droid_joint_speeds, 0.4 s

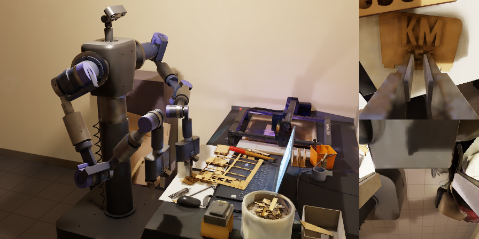R joints 117 -68 -67 -105 13 139 -5, 412 -487 121, -2 -2 -100, -1 -100 2, 90. L joints 23 115 -11 -36 -57 78 -61, 431 -146 30, 8 -8 -99, -28 -96 5, 11. Camera 940 -1676 895, -32 88 -34, 94 34 0

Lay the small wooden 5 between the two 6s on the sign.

[0.00, 0.00, 0.00, 0.00, 0.00, 0.00, 0.00, 0.00, -0.04, -0.03, 0.17, -0.01, -0.18, -0.07, 0.00, 0.94]
